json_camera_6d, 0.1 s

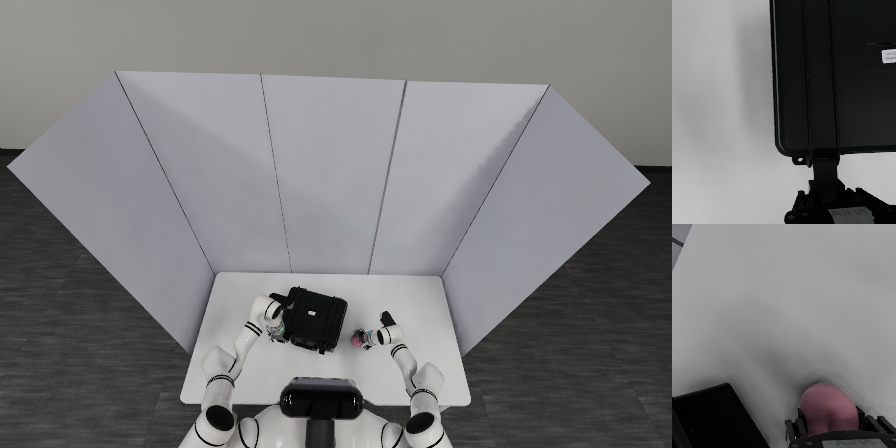R 107 518 1382, -24 39 89, 55 81 -20, 55. L -225 475 1273, -2 62 79, 96 22 -15, 22. Camera 1413, 3 -65 -76
{"right": {"position": [0.107, 0.518, 1.382], "rotation": [0.800, -0.440, 0.408, 0.549, 0.811, -0.203], "gripper": 0.055}, "left": {"position": [-0.225, 0.475, 1.273], "rotation": [0.269, -0.754, 0.599, 0.963, 0.223, -0.152], "gripper": 0.022}}

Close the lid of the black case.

{"right": {"position": [0.107, 0.513, 1.374], "rotation": [0.801, -0.439, 0.407, 0.548, 0.811, -0.204], "gripper": 0.052}, "left": {"position": [-0.224, 0.467, 1.265], "rotation": [0.269, -0.753, 0.600, 0.963, 0.223, -0.152], "gripper": 0.000}}
